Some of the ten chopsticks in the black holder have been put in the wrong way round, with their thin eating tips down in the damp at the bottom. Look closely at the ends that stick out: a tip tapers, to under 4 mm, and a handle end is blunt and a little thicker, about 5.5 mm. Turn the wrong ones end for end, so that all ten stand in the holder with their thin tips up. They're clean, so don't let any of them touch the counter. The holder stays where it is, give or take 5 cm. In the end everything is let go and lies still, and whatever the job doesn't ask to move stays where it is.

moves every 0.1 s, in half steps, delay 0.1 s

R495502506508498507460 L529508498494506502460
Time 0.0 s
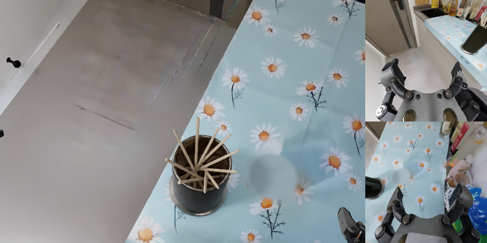C564 R579648281526559577595497470121e575658169 L411643329572525565567499426121e386665222

R488504514517496512460 L558518493485510504460
R485510514519496515460e478514469 L575520493482514506460e458478502
R490512507511496511460e492502473 L552512495489510506460e454474495
R494508505509498508460 L551516491488510507460
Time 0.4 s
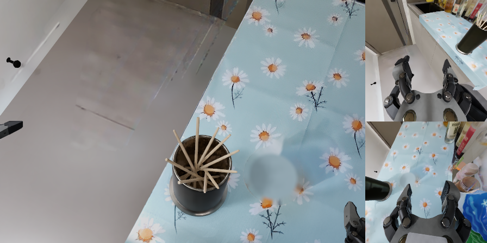C564 R576647283519552584596508473071e571661166 L421645328575532558563494422072e383663223

R490500510514496512473 L564516491484512505460
R483500513518494517489 L578514490484516505472
R492502509511498511500 L554506494490510503485e469478522
R489500509511498511500 L552502493488510504495e462472526
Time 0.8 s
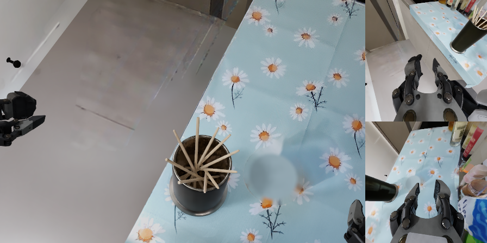C564 R574647285512544589596518478037e567664163 L433648327578539549557487419023e377660227

R484492512517496512500 L563508490483512508500
R481494512519496515500 L577504489482516506500
R488498507511498511500 L555500493490512503500
R486496508511498511500 L552496495490510503500e474468545
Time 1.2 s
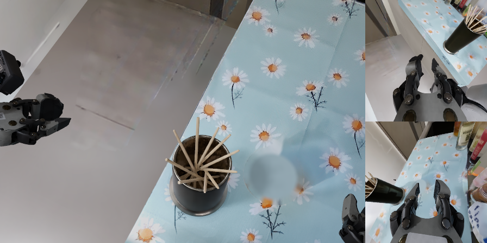C564 R571645288507535594595528483037e561667162 L445649325580547538551480416021e372655235

R483486513517496515500 L562496495484510505500e471456560
R478486514518496517500 L573494490483514508500
R489490509511498511500 L551496494488510504500
R484486509513498513500 L549488495490510503500
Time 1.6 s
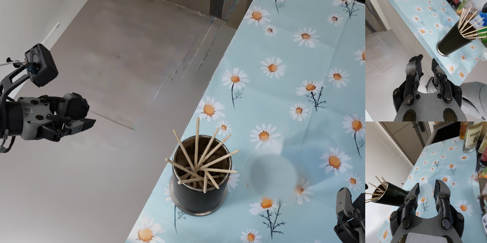C564 R567642290502525597592538489037e555670162 L457648324581552527546473415021e369649247

R480478513518498514500 L559484495485510504500e496456571
R473476513521496517500 L571478494484512505500e502448582
R480488507511496511500 L542490498491508504500
R479482509513498513500 L543484497492508503500
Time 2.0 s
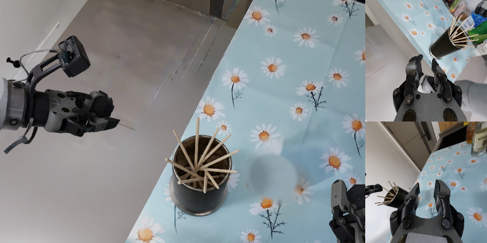C564 R563637292498513599588547496037e550672164 L468645323581556516541466415021e370642259

R469466516519496518500 L556478495486508505500
R468470514518496517500 L554474494490508503500e524468557
R468460514522496519500 L548472496491508502500e520466550
R461448518525496523500 L547476499488508504500
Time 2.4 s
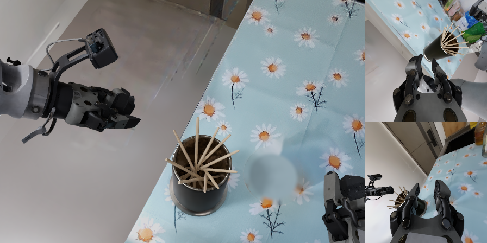C564 R558631294495501600583556503037e544674166 L478642321580559507537460416021e375639269

R470464513518496517500 L537480499493506500500
R469460512518496517500 L533478497494504499500e517476529
R465448514521498521500 L535478496492504503500e518468534
R467454513518498517500 L527480499495502504500
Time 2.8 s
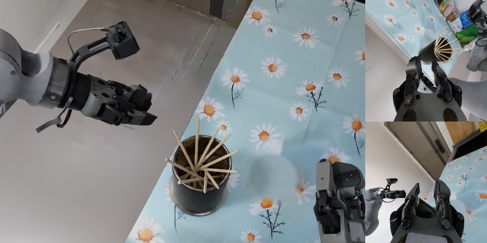C564 R552622297494486599575565514037e537676170 L486638320580560500534455417021e381635277

R466450511520498520500 L552460495491502502500
R463440514525498526500 L578442490484504502500
R466452511520496523500 L561452494492504499500e543460543
R480472507512498516500 L521480501e498460517
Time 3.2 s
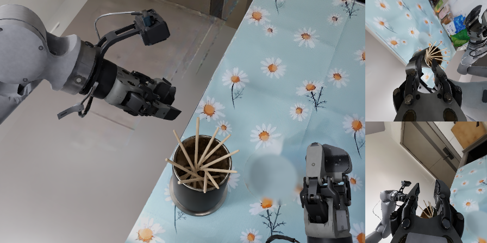C564 R546612299496471596564573525037e529677175 L497630319579561494533449420021e389631284

R491484504509500511500 L495504506
R490488503507500510500
R490490503506500508500
R490490503506500508500 Le487476503
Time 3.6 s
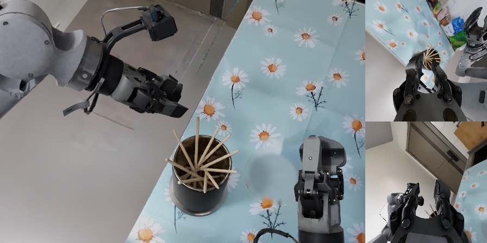C564 R544608299499464593558576529037e525677178 L498629319579561494533449420021e389626286

R492492503506500508500 Le482472503
R494496502502500506500 L497502502
hold
hold
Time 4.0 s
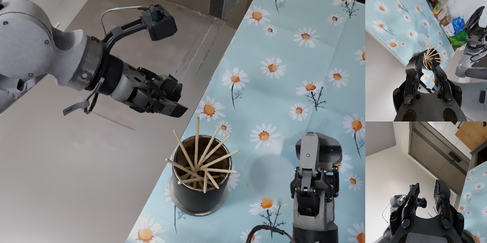C564 R543607300501462592555577531037e522676179 L498629319579561494533450420021e387624286

hold
hold
hold
hold
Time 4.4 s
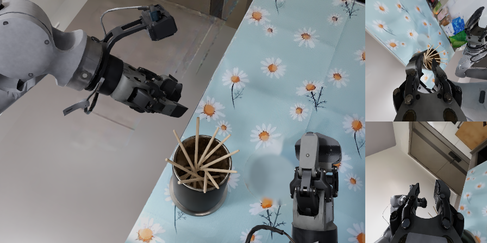C564 R543607300501462592555577531037e522676179 L498629319579561494533449420021e387624287

hold
hold
L517516502496504505500
L532530506494506509500
L528524504498504507500
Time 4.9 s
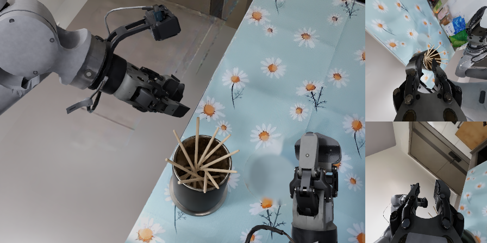C564 R543607300501462592555577531037e522676179 L499631320577563492533449421021e389623287

L520522500
L518524497e500492503
L517528492498502501500e500490503
L510524493
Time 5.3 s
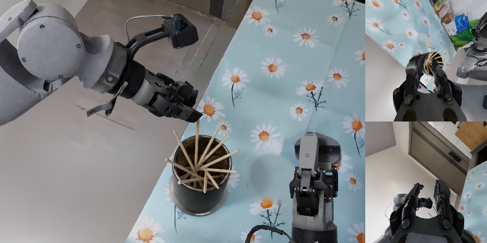C564 R543607300501462592555577531037e522676179 L504635319576564491533449420021e392623289

L509516496
L508516494
L508516494
L505510494
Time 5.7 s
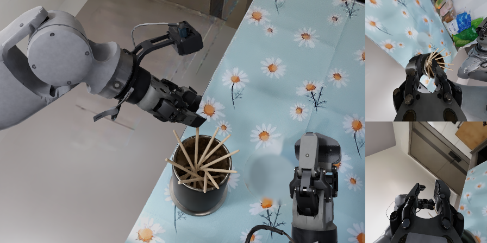C564 R543607300501462592555577531037e522676179 L505638319576564491533449420021e392623289

L505510494
L505512494e498494501
L507514492e498494501
L504508495
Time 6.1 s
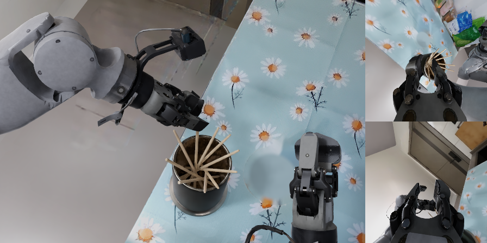C564 R543607300501462592555577531037e522676179 L507641318576564490533449421021e392624289

L502502496500500500480
L502500499500500500480
L502500499500500500490
hold
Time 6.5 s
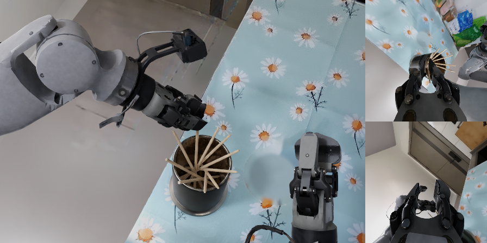C564 R543607300501462592555577531037e522676179 L507641318576564490533449420004e392623289

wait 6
L500486503503500500497
L499474508506500501497
L499450516513500500497
L500436520514500499497
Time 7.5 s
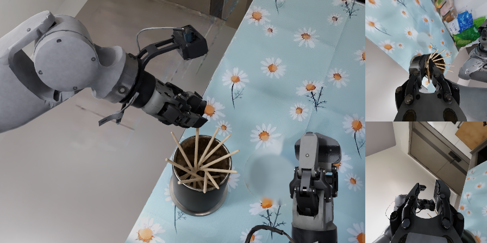C564 R543607300501462592555577531037e522676179 L507638318575565492534451419004e393622290

L501426527509500498497
L501428534
L500432536
L492438542491492494497
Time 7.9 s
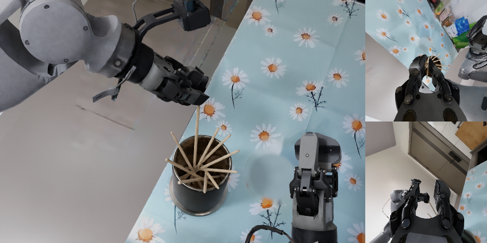C564 R543607300501462592555577531037e522676179 L507626323575566495534455417004e396616292

L482442549481486492497
L483458543482486493497e495470504
L479470539478484491497e487474500
L472482542471480492497
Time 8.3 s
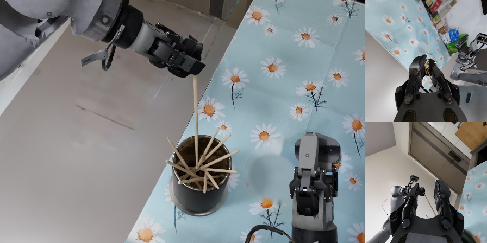C564 R543607300501462592555577531037e522676179 L505616331579561493537444426004e398612294

L467488546467478490497
L471488537469478489497
L470494530467478490497
L474496525467478490497
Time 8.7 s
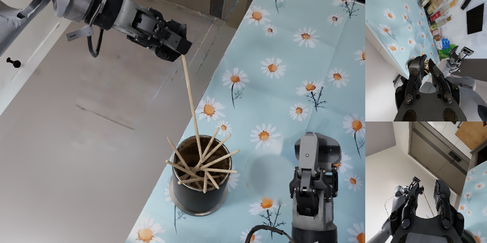C564 R543607300501462592555577531037e522676179 L499613338584554492542427446004e395611293

L476498521469478489497e471506489
L478502514469478489497e469508486
L479510509468478492497
L484512499467478490497
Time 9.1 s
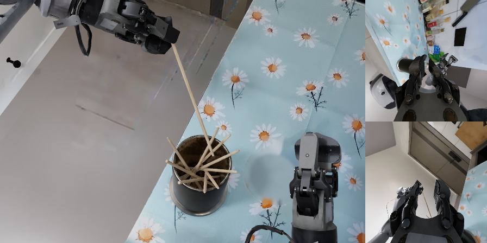C564 R543607300501462592555577531037e522676179 L495613341589546494543414472004e390614291

R492504503 L486512495469478489497
R482506506 L488516491469480489497
R478506507 L492520486467480490497
R479506506 L492522483467480490497
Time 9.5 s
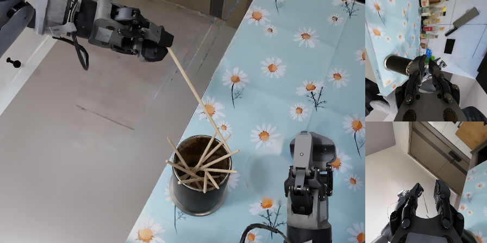C564 R540607301501462593555577531037e521676178 L493616340592538498538408500004e385620287

R484506505 L496524478469480489497
R485506507 L499526478469480489497
R486506505 L501528474467480490497
R488506504 L502528473467480490497
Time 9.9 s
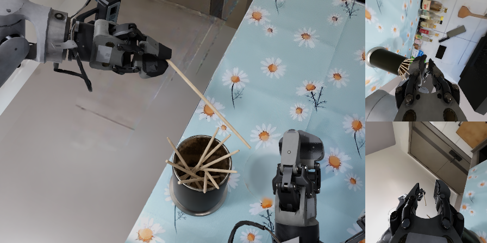C564 R537608302501462593555577531037e520676178 L493620336595531505529408527004e381628281

R490504503 L504526469469480489497e473526465
R490504503 L505526471469480489497e469514466
R494502502 L504530472470480493497
L506526475474484492497
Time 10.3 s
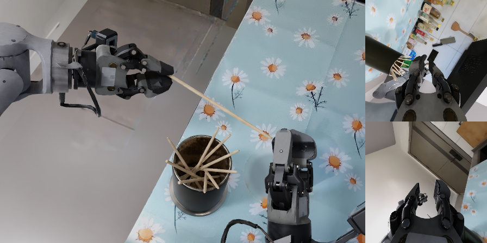C564 R535609302501462593555577531037e519676178 L494626331596526513517415551004e377634275

L505514481481488492497
L503510488482488493497e480492487
L501506489482488493497e478486491
L501514489485490497497
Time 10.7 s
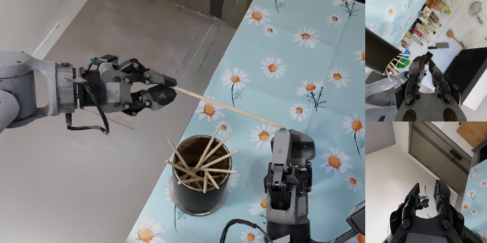C564 R535609302501462593555577531037e519676178 L496628328596523518506423564004e375637271

L501512489485492497497
L501508492480488493497
L501504492474482489497
L503504490480486493497
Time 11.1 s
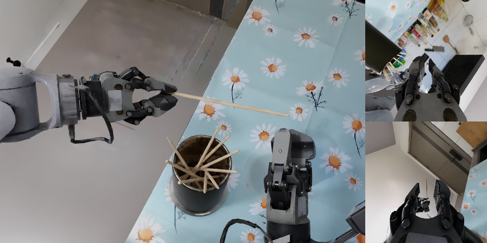C564 R535609302501462593555577531037e519676178 L496630326595523523498433574004e373637269

L501500494493496498497
hold
L497498502
hold
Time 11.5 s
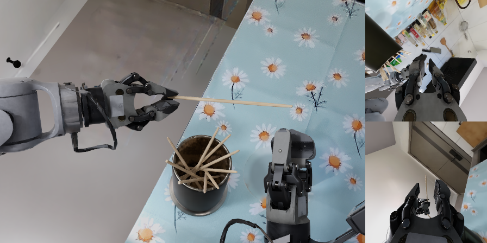C564 R535609302501462593555577531037e519676178 L496631324594522525494437578004e373639267

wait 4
R495494514
R492488526502502499500
R492484529
R495490516
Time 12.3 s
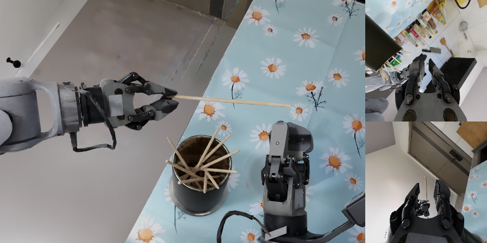C564 R534608305501462592556577531037e519676181 L496631325594522525494437578004e373639267

R498492514500500500485
R499492516500500500485
R499490516502500499490
R498492514
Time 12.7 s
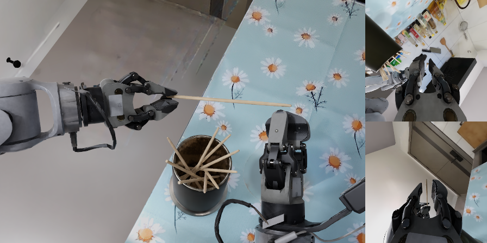C564 R534607308501461592556577531023e519676185 L496631325594522525494437578004e373639267

R500492513e515500513
R499492511e518500514
R499494511499502498500
R498496507499502498478
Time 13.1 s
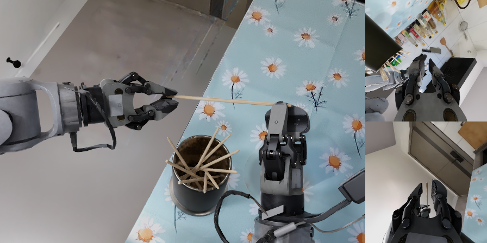C564 R533605311502461592556577531022e521675187 L496631325594522525494437578004e373639267

R500496503500500500478
R500498500500500500489
hold
hold
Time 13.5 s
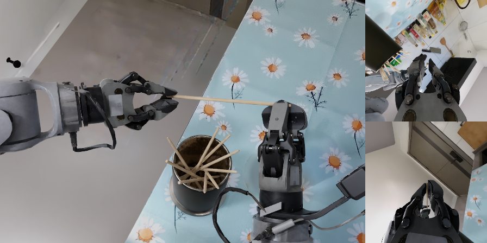C564 R533605311502462592557577531004e521675188 L496631325594522525494437578004e372638267

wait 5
L500500500500500500537
L500500500500500500537
L484500499500500500528
L472500499500500500509
R509500476499496483497 L477500493510508503481
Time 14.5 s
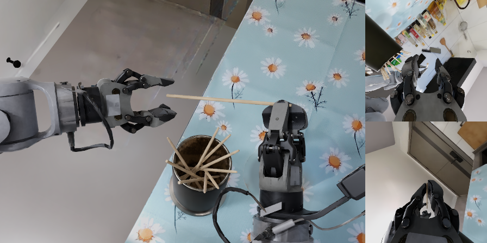C564 R533605311502461592557576531004e522675187 L494631325594522526494437578039e371638266

R518498451498492468497 L489500483521516504481
R525498443498492461497 L495502484528518507487
R516498452497490460497 L496502485530520510500
R508498461497492460497 L498502484530522510500
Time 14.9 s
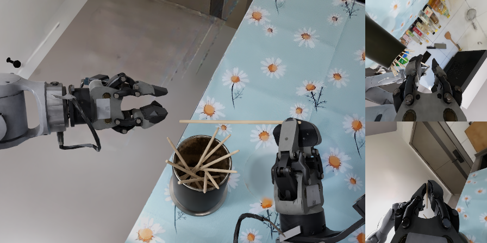C564 R535604303488463592569564534004e532676182 L492631322596522519504426567021e368635265

R503494468500492460497 L498500484532522508500
R492494476500490460497 L498502481532522508500
R489496483497492460497 L500500480530520507500
R479496489497492460497 L501498482530520507500
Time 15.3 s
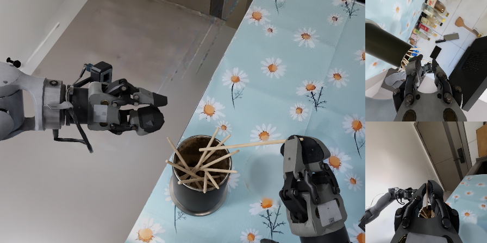C564 R533603297472470591581543539004e545674179 L491631318597524509518413546021e368631267

R474498492500490460497 L501500479532522508500
R466504498500490460497 L500498480533522507500
R460512503498490461497 L501498479532520506500
R451522505498490461497 L501498479530520507500
